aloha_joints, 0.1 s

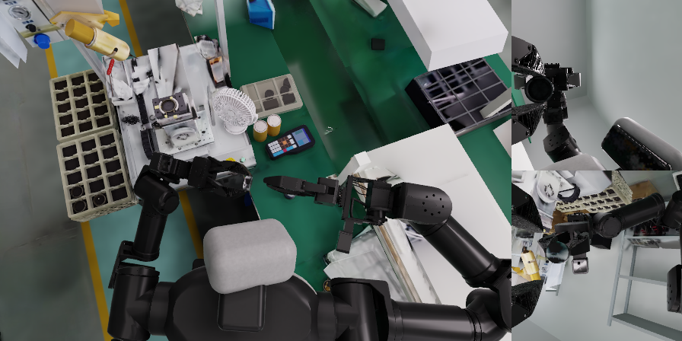R joints 13 -87 -23 -137 6 -37 7, 290 -39 517, 15 98 -13, -15 15 98, 59. L joints -8 19 -5 -124 48 15 -76, 291 13 500, -28 -85 45, -95 18 -24, 33. Camera 51 -18 1293, 33 1 -95, 6 -100 1
[-0.140, 0.326, -0.085, -2.162, 0.844, 0.270, -1.324, 0.35, 0.219, -1.525, -0.398, -2.391, 0.110, -0.645, 0.130, 0.64]

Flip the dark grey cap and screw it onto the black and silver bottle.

[-0.145, 0.316, -0.085, -2.172, 0.900, 0.252, -1.280, 0.22, 0.177, -1.715, -0.430, -2.347, 0.103, -0.674, 0.023, 0.60]
